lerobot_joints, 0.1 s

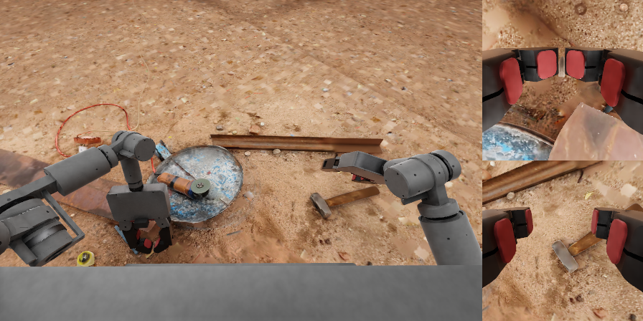R joints 115 -91 69 97 -4 -91 -141, 634 -391 206, 53 0 -85, -29 -94 -18, 106. L joints -126 -89 139 -48 -42 95 141, 381 328 54, -42 0 -91, -5 100 3, 2. Torso joints 25. Base. Camera 139 0 951, 59 0 -80, 0 -100 0
{"right_j1.pos": 115.2, "right_j2.pos": -91.4, "right_j3.pos": 69.3, "right_j4.pos": 97.4, "right_j5.pos": -3.7, "right_j6.pos": -91.3, "right_j7.pos": -140.5, "right_grip.pos": 100, "left_j1.pos": -125.6, "left_j2.pos": -89.1, "left_j3.pos": 139.1, "left_j4.pos": -47.6, "left_j5.pos": -41.7, "left_j6.pos": 94.8, "left_j7.pos": 140.6, "left_grip.pos": 2, "t1.pos": 25.4, "forward.pos": 0.0, "left.pos": 0.0, "turn_left.pos": 0.0}

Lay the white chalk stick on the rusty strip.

{"right_j1.pos": 115.2, "right_j2.pos": -91.4, "right_j3.pos": 69.3, "right_j4.pos": 97.4, "right_j5.pos": -3.7, "right_j6.pos": -91.3, "right_j7.pos": -140.5, "right_grip.pos": 100, "left_j1.pos": -125.4, "left_j2.pos": -88.0, "left_j3.pos": 139.0, "left_j4.pos": -51.4, "left_j5.pos": -42.3, "left_j6.pos": 97.2, "left_j7.pos": 139.1, "left_grip.pos": 0, "t1.pos": 25.4, "forward.pos": 0.0, "left.pos": 0.0, "turn_left.pos": 0.0}
